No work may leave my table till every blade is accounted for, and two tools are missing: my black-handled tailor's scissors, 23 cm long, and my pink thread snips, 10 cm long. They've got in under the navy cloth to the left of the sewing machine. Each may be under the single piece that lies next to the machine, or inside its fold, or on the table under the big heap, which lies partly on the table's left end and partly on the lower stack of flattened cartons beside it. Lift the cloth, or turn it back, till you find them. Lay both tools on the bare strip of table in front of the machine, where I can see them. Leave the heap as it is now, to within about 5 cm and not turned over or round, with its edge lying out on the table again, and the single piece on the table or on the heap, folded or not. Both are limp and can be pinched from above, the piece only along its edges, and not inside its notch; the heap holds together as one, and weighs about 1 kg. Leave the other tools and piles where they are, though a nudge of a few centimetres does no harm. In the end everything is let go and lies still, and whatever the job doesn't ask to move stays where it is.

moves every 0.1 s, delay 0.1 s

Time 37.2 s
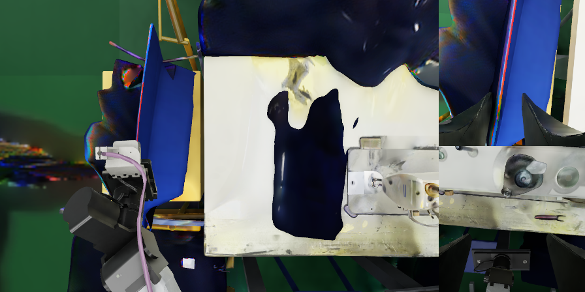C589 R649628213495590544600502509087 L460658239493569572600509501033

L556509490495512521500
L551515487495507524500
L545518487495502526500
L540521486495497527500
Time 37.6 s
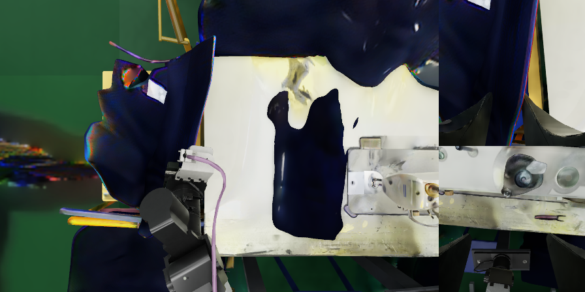C589 R649628213495590544600502509087 L482663237489569572594530486033

L536521485495493528500
L530524484495490529500
L526525484496488530500
L520528484496486530500
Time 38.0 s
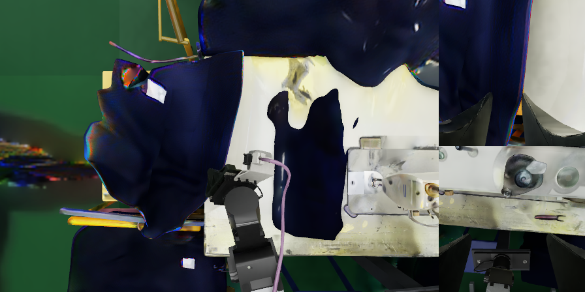C589 R649628213495590544600502509087 L499674235472566569582554482033

L518531484497485529500
L511536485496484526500
L509550481492484523500
L504549481493485518500
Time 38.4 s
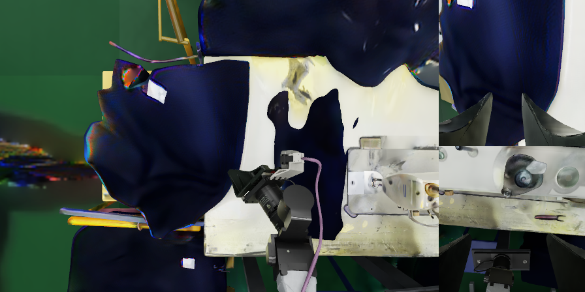C589 R649628213495590544600502509087 L509682234450556567566574487033

L501541484495487515500
L497526488497490509500
L495516490497492506500
L495510493499494503500
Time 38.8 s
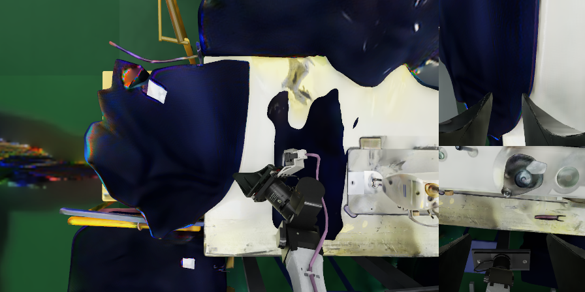C589 R649628213495590544600502509087 L510690231440552561559580489033

L497509495499496502500
L499511495498497502500
L499511495498497501500
L499510496498498501500
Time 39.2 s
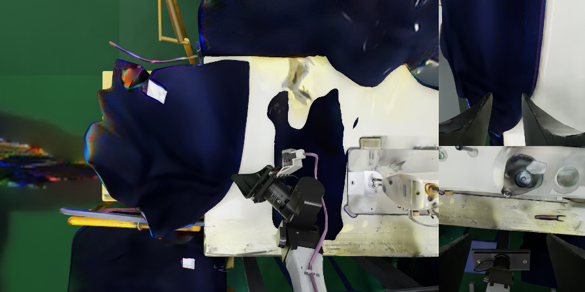C589 R649628213495590544600502509087 L509691230437551559557581491033

L499505497
L500503498
hold
hold
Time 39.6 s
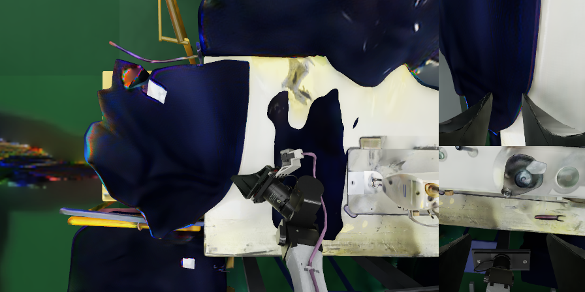C589 R649628213495590544600502509087 L509692230436551558557582491033

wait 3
L514499498
L528498496
L535487493499500495500
L535472495502497489500
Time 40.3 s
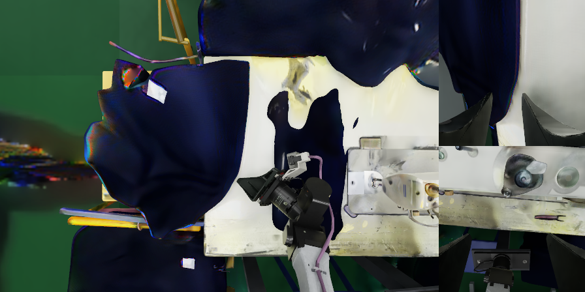C589 R649628213495590544600502509087 L516695225437555555556581482033

L529449499505494478514
L528428504510493468514
L529437511513493460511
L530456513512493457500
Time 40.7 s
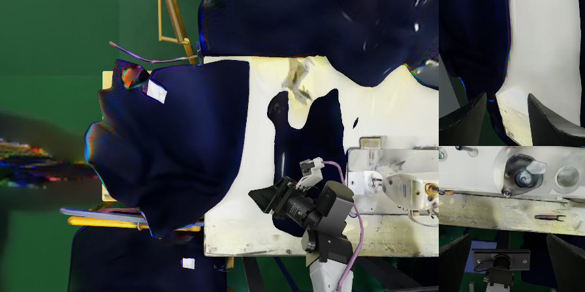C589 R649628213495590544600502509087 L523683220444568548568570480047

L526481511508494457500
L525493509506496457500
L526495510506497457500
L527492511507497457500
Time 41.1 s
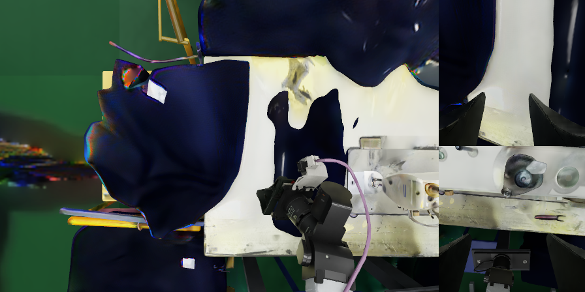C589 R649628213495590544600502509087 L528681222472583548593536492049

L527492511507497457495
L526493511508498458495
L524508507506500468500
L522525501503501479500
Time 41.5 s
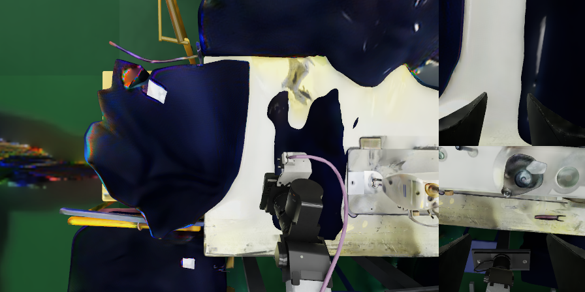C589 R649628213495590544600502509087 L533684226499584554600501500044

L518520497501503487500
L510511496499502492500
L506500499500502495500
L505496502501502496500
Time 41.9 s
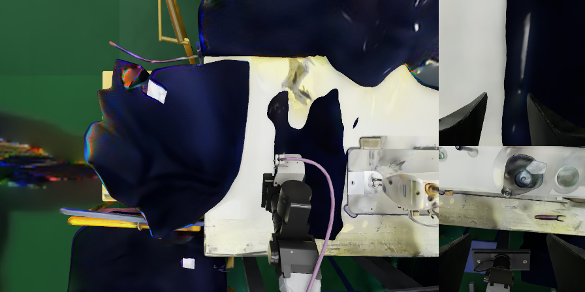C589 R649628213495590544600502509087 L536689225507584553600493499044

L504496502501502497500
L503496502501502497500
L502496502501501497500
L501496502
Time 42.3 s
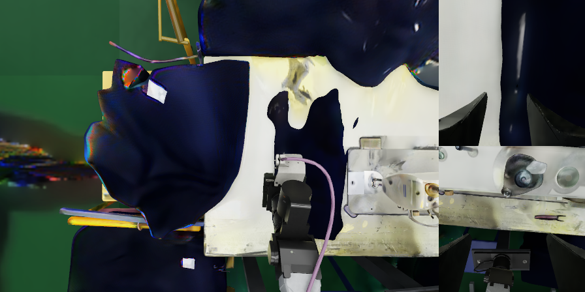C589 R649628213495590544600502509087 L537689225509584553600491498044

L499496502
L499497502
L499497502
L499497502
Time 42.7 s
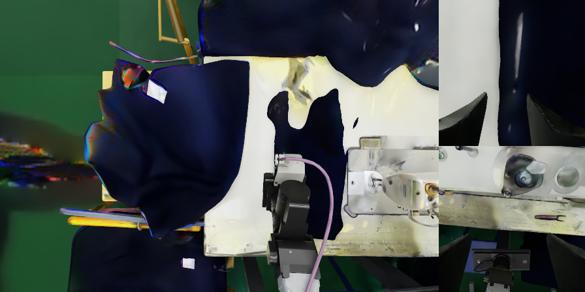C589 R649628213495590544600502509087 L537689225510584553599489498044

L499497502
L499497502
L500497502
L500497502
L500497502
L500506502
L501516502
L501526499
L501540490495500501500
L501538485492500501500
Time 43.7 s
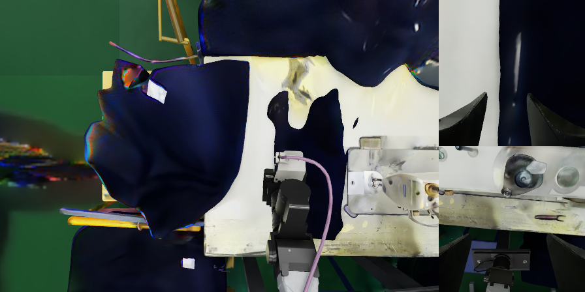C589 R649628213495590544600502509087 L538691229511580559599489497044

L501527485493500501500
L501517488495500501500
L501514489496500501500
L501515489495500501500
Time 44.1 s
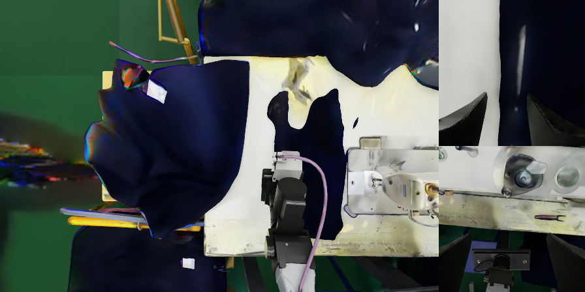C589 R649628213495590544600502509087 L538694228511581557599489498044

L501514489495500501500
L500512491496500501460
L500510492497500500460
L500510493497500501476
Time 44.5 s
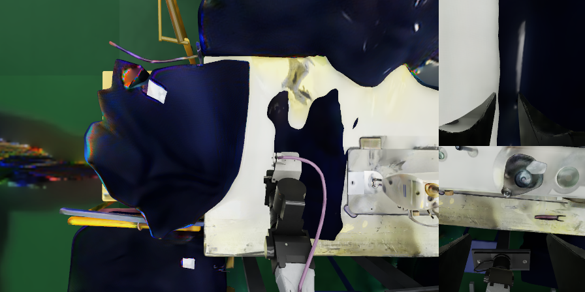C589 R649628213495590544600502509087 L538696227510582556599489498017

L500507495497500500492
L500505496498500500492
L501504497498501500492
L500504497
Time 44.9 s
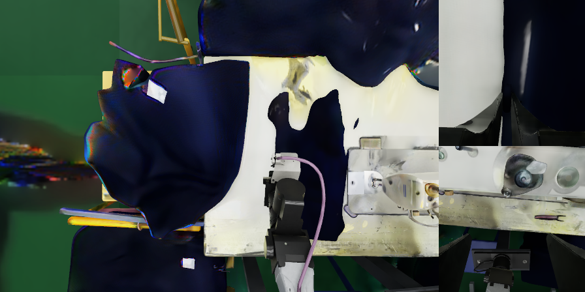C589 R649628213495590544600502509087 L537697226510583555599489499009

L501503497
L500502497
L500502498
L500502498
L500502498
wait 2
L493484501500500504492
L487466502500500508492
L476454509503500510492
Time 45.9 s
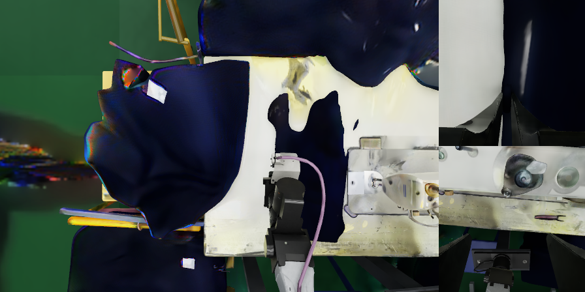C589 R649628213495590544600502509087 L537697224510585552599490499009

L466444520508500510492
L456439532512500507492
L447437539515499505492
L445440539516500503492
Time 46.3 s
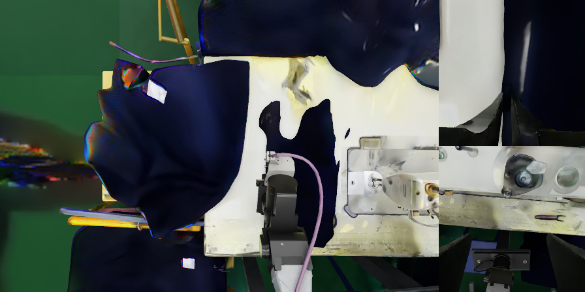C589 R649628213495590544600502509087 L528690222504590543600497498009

L447447535514501502492
L448455534512503501492
L448462533511503501492
L446465533511503501492
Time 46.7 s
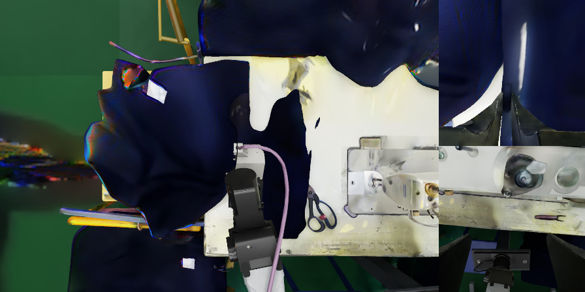C589 R649628213495590544600502509087 L510682227502589546600498501009

L445466533512503502492
L444468533512503502492
L443470531512503503492
L443476531512503503492
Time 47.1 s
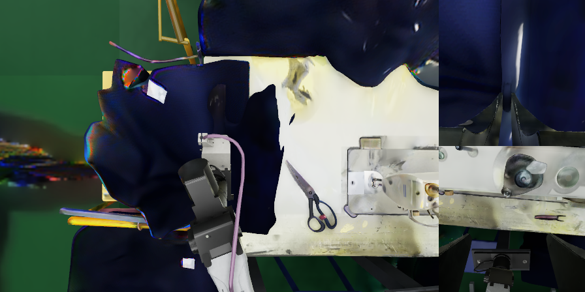C589 R649628213495590544600502509087 L492681232503589546600496501009

L443480530512503503492
L443486529511503503492
L444490528510503503492
L450491526510502504492
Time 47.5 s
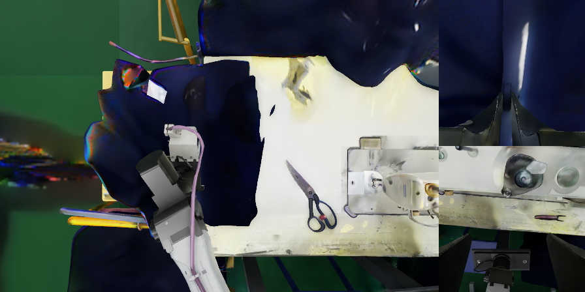C589 R649628213495590544600502509087 L477684236505588547600495500009

L455491524511502505492
L463492521510501505492
L466493520510501505492
L469491519510501506492
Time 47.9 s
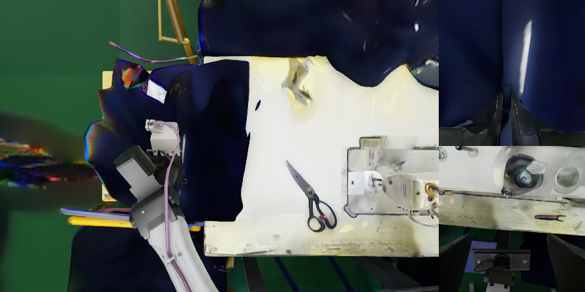C589 R649628213495590544600502509087 L469689239508588547600492499009

L471488517509500507492
L477489511507500506534
L479489510506500506534
L479489509506499506525
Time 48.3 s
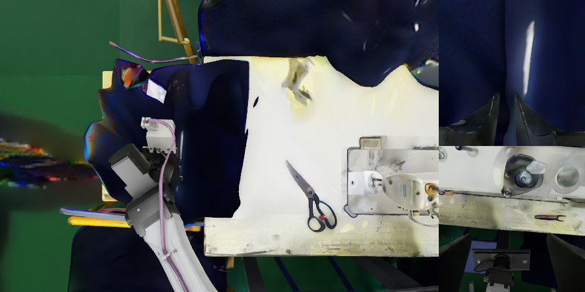C589 R649628213495590544600502509087 L467689242509586551600492497029

L477490507505498507500
L481490505504498506500
L484491503502498505500
L486491503502498504500
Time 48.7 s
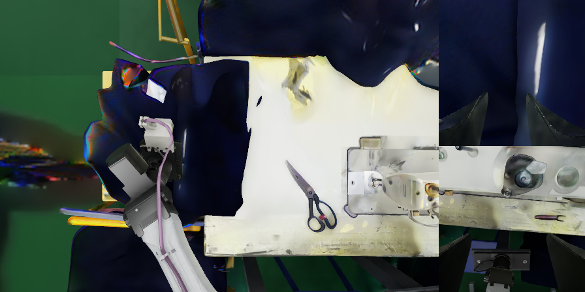C589 R649628213495590544600502509087 L465689243508585553600493496043

L488492502502498504500
L492494500501499503500
L496495500
L497496499
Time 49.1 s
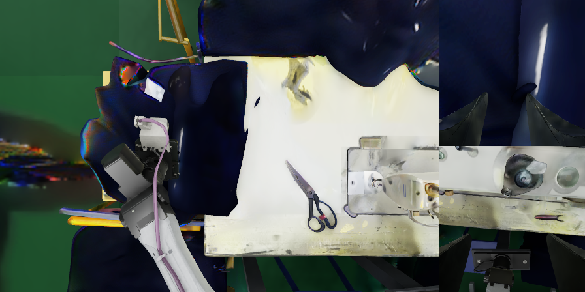C589 R649628213495590544600502509087 L462688244505584554600496497043

L499497499
L502499498
L506499499
L510499502501501497500
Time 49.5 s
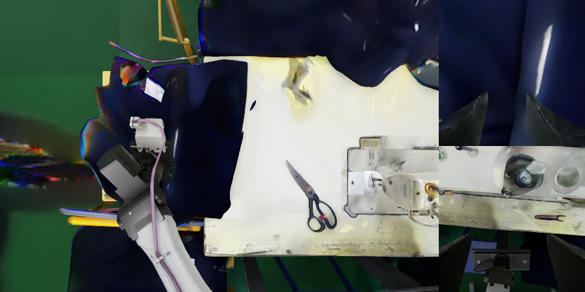C589 R649628213495590544600502509087 L458688243499585553600501499043

L513498504501502496500
L513499503501502496500
L512498503501502496500
L511498502501501496500
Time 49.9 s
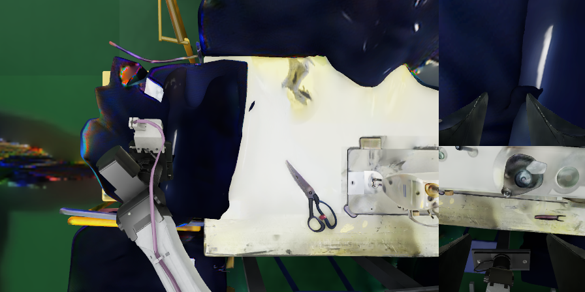C589 R649628213495590544600502509087 L458688243500585553600501499043

L509498502501501497500
L507498502
L506499501
L504499501
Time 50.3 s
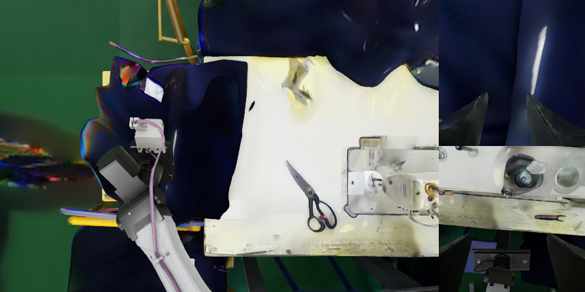C589 R649628213495590544600502509087 L460688243502584554600499498043

L503499500
hold
hold
hold
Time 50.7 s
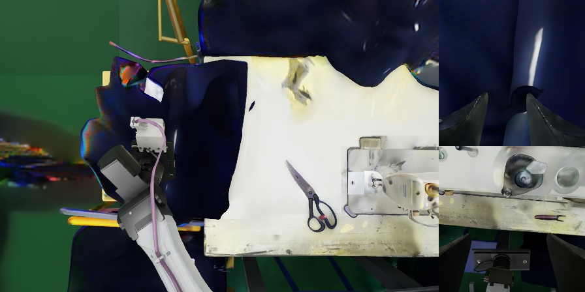C589 R649628213495590544600502509087 L460688243502584554600498498043

L503480498
L504461498
L525455496500496502500
L541453498502491505500
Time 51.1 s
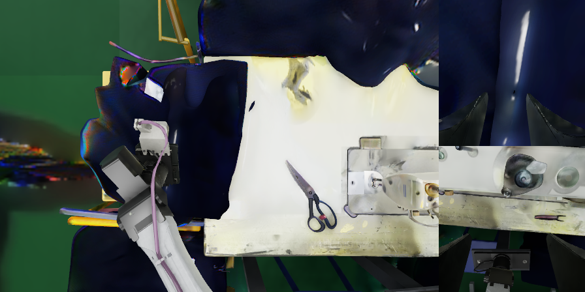C589 R649628213495590544600502509087 L465684240506587549600494499043

L563465489499487504506
L569480484495483503506
L566493478492480502507
L562498477492478502500
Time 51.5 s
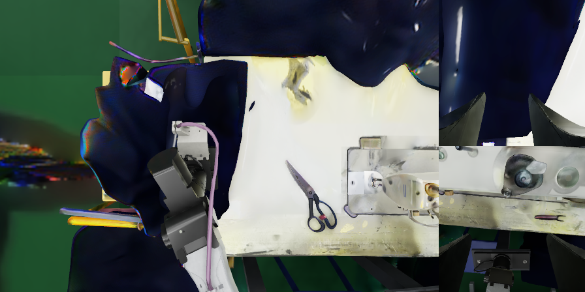C589 R649628213495590544600502509087 L492674236501588547600495506050

L560499478493477503500
L560499479494476503500
L561503479494476503500
L560508478493476502500
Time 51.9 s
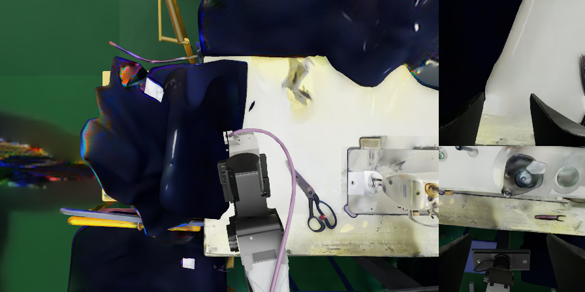C589 R649628213495590544600502509087 L519674229496592538598496521051

L560513480494476502500
L560515481495475502500
L561515482496475501500
L561516483496475501500
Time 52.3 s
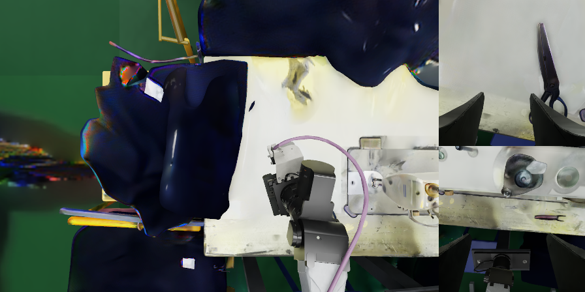C589 R649628213495590544600502509087 L545678221492596528593497535051

L549528488496478502500
L538541493496480503500
L516535500497484504500
L501523503499489504500
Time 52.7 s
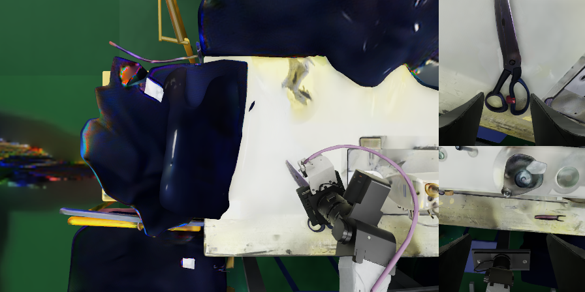C589 R649628213495590544600502509087 L562685215490597522587498549051

L493511507501493505500
L491509508501495505500
L491508507501497505500
L491509506501498505500
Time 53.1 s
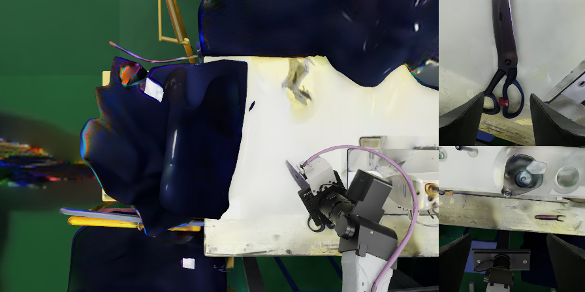C589 R649628213495590544600502509087 L562686216489597522585498553051

L492508505500498504500
L494506502499499503500
L497504501
L498500501
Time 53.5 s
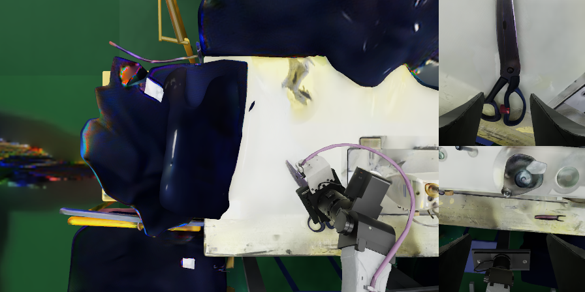C589 R649628213495590544600502509087 L561688216485596522584501554051

hold
hold
hold
L502514500
L505530499500499500500
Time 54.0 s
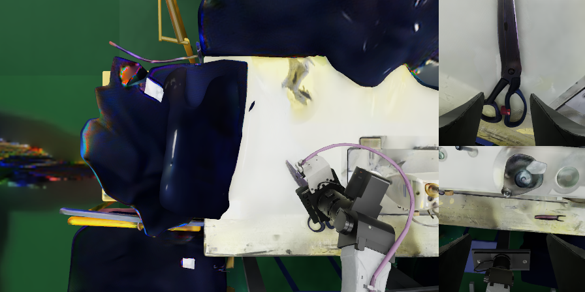C589 R649628213495590544600502509087 L561688217485596522584500554051

L504535496
L501533492497499501500
L502519495
L502510496
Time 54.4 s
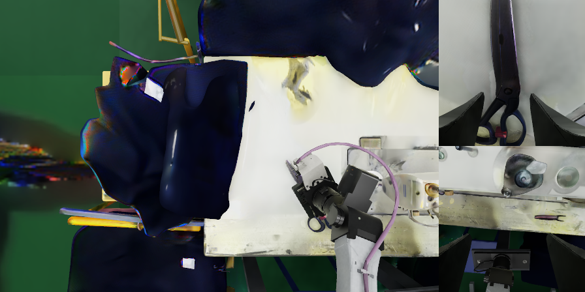C589 R649628213495590544600502509087 L561699217485596522583501555051

L502506497
L502506497
L502507497
L502507496
L502507496499500500493
L502507496499500501493
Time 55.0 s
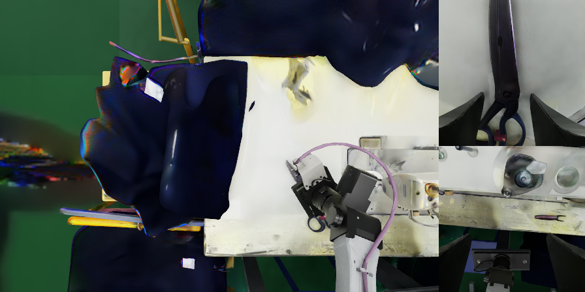C589 R649628213495590544600502509087 L561699218485596523583500556049

L501507495498500501486
L500507494498500501490
L499507494498501501485
L498507493497501502489
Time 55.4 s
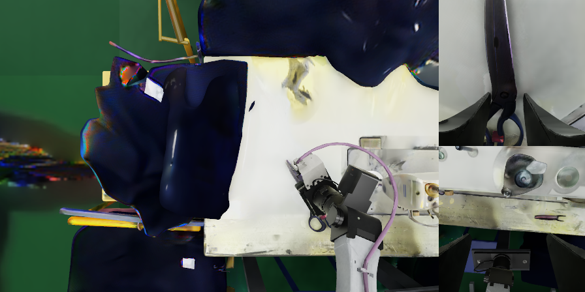C589 R649628213495590544600502509087 L562699218485596524583498556033

L498507493497501502484
L499504492497501501488
L499501492497501501473
L499498493497501501473
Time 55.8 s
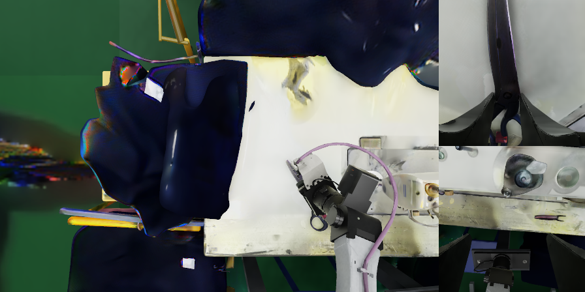C589 R649628213495590544600502509087 L562699218485596525583498556028

L499489493497501501473
L499481494
L501453498
L505426505503501499490
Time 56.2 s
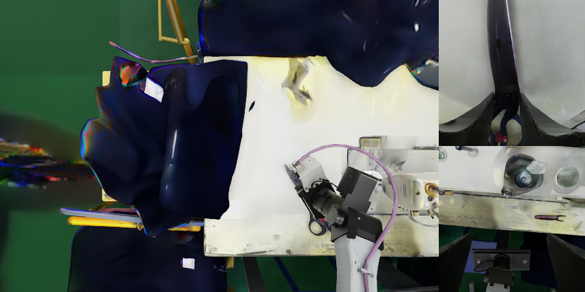C589 R649628213495590544600502509087 L559697212481597514582508556028

L510432518509501496490
L512448523513501494490
L509465515511501495490
L507473510508501496490
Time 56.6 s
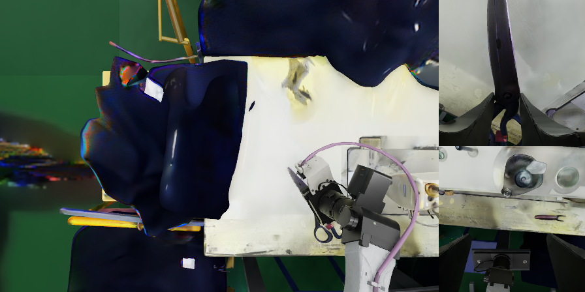C589 R649628213495590544600502509087 L560687214481597515582507556028

L506473509508501496490
L506473508507501496490
L506475509507501497490
L506481507506501497490
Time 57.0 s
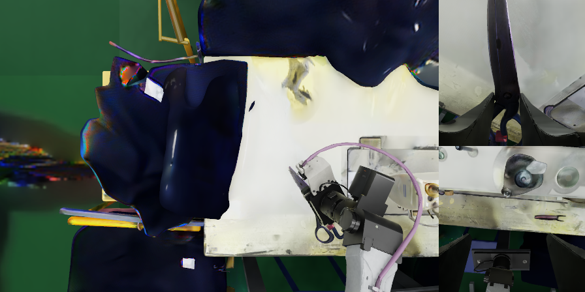C589 R649628213495590544600502509087 L561683216483597519583504556028

L503491504503501498490
L501499501
hold
hold
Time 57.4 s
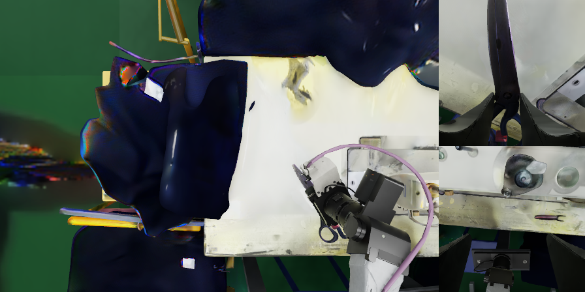C589 R649628213495590544600502509087 L562680216484596522583501556028

hold
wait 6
L498500488499512501490
L496499477499523501490
L493498465499532501490
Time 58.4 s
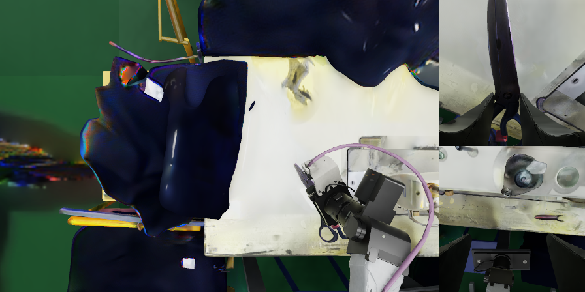C589 R649628213495590544600502509087 L562680216487596524587500549028

L493496456498537501490
L494496456498539501490
L494498456498540501490
L494500457498540502490
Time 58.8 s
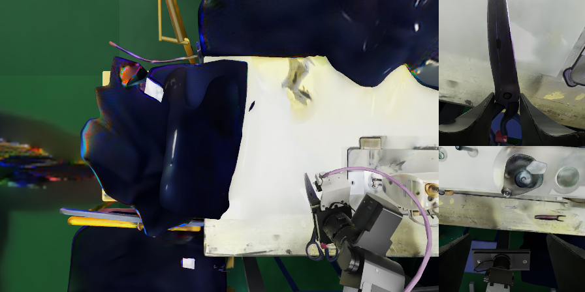C589 R649628213495590544600502509087 L560677205495596528598499520028

L494501457498541502490
L496502458498541501490
L497502459498541501490
L500503462497541501490
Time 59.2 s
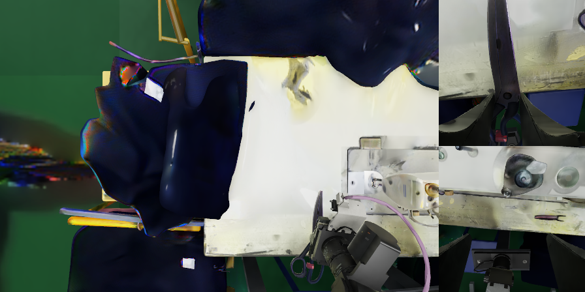C589 R649628213495590544600502509087 L558675193507596528597500476028

L502505463497541502490
L505507465497541502490
L508508467496540502490
L527510470496540501490
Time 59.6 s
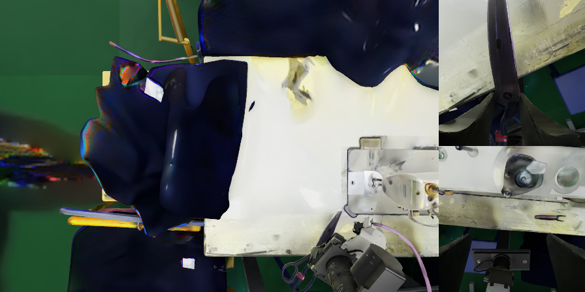C589 R649628213495590544600502509087 L559673185515596524583501444028

L545514470496539501490
L562518478496536501490
L570520490496532501490
L575516501498529500490
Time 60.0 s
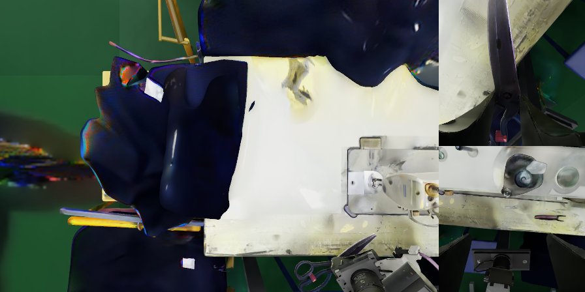C589 R649628213495590544600502509087 L575677178522596515552501415028

L577513503499529500490
L577513503498529500490
L577514502498530500490
L571515501498524500490
